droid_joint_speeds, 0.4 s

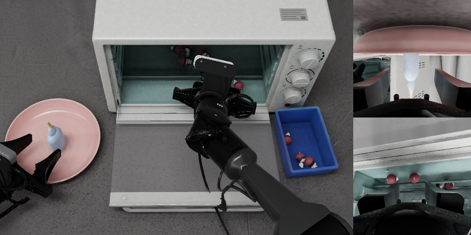R joints 34 119 -95 -52 43 76, 516 -108 79, 76 -17 -63, 22 98 0, 43. L joints 16 95 -33 63 -52 -32, 387 247 63, 81 -50 -32, 53 85 -1, 65. Camera -2 -10 894, 48 -1 -87, -1 -100 1

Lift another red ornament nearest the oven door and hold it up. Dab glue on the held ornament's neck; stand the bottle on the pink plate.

[-0.08, 0.18, -0.20, 0.09, -0.05, -0.13, 0.51, -0.20, 0.20, -0.17, -0.24, 0.05, 0.13, 0.26]
